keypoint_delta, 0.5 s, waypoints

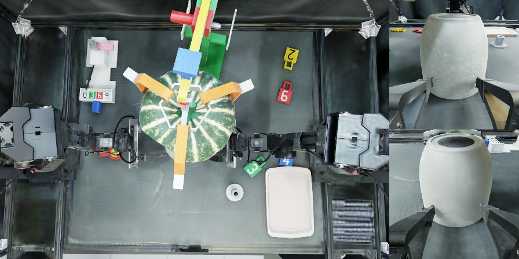R 24 813 28, -98 21 0, 0 0 100, 62. L -99 819 28, 98 22 0, 0 -1 -100, 61. Camera 853, 0 100 9, 100 0 0

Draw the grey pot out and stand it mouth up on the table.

R489505435500502504499501495 L485496433499493494503495494
